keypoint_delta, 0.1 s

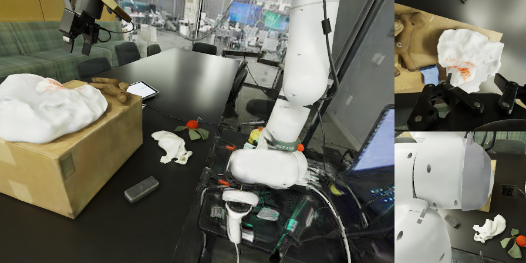R -342 161 610, -25 93 -26, -1 -27 -96, 88. Camera 629, 8 53 84, 99 -14 0

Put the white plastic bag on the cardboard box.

R533493498499500502496500502
